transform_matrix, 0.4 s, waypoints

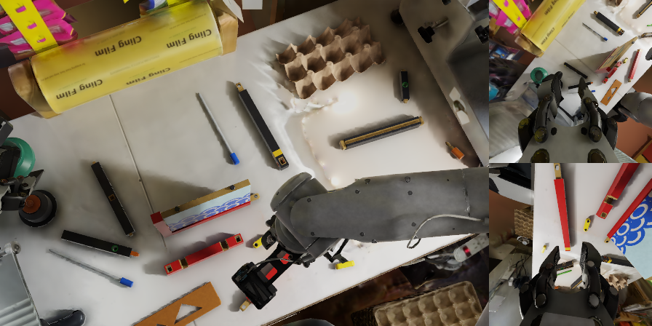R 306 -120 104, -1 10 -100, 94 34 2, 39. L 531 210 317, 42 -49 -76, -77 -64 0, 28. Camera 200 2 1063, 28 -12 -95, -39 -92 0
right matrix: -0.343 0.939 -0.012 0.306 0.935 0.342 0.095 -0.120 0.094 0.021 -0.995 0.104; gripper: 0.039
left matrix: 0.489 -0.766 0.418 0.531 -0.586 -0.643 -0.493 0.210 0.646 -0.004 -0.763 0.317; gripper: 0.028

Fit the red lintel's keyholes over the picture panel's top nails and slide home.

right matrix: -0.399 0.917 0.004 0.288 0.917 0.399 0.001 -0.113 -0.001 0.004 -1.000 0.077; gripper: 0.040
left matrix: 0.489 -0.766 0.417 0.531 -0.587 -0.643 -0.492 0.210 0.645 -0.004 -0.764 0.317
